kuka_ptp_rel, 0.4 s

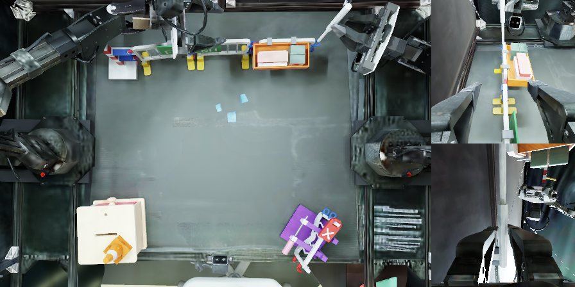R joints -88 -7 60 110 75 36, 284 -258 225, 37 93 0, -93 37 2, 11. L joints 46 10 18 -99 40 114, 283 1 219, 6 -96 -28, -100 -6 1, 56. Camera 8 -8 853, 2 3 -100, 0 -100 -3

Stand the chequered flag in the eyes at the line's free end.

R: PTP_REL {A1 0.67, A2 -0.48, A3 0.83, A4 0.73, A5 -0.27, A6 -0.60}
R: GRIP(0.0)
L: GRIP(56.8)
